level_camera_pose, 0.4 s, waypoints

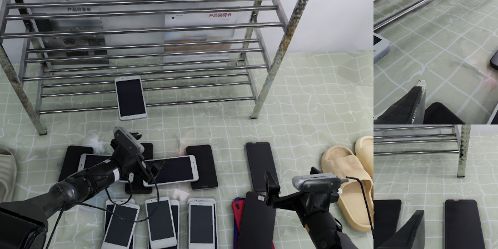R 279 710 325, -11 38 92, 99 0 12, 100. L -45 826 444, 65 40 65, 70 3 -71, 100. Camera 903, 5 84 54, 100 -6 0
R570678331489538592599500512100 L489706361565540565570503429100

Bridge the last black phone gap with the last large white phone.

R570677331489538592599500512101 L482704368524538589597498475101
